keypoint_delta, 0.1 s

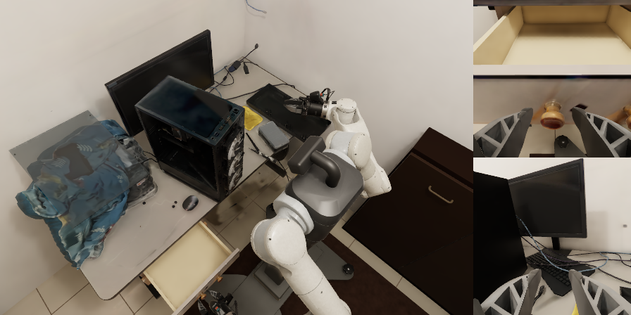R 228 928 904, -95 9 29, 30 14 94, 31. L -118 1255 167, -60 54 59, 71 0 71, 42. Camera 1194, 1 83 56, 100 -1 0

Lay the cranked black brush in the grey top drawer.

R444507513501483500495492490 L500500500503500503497500497
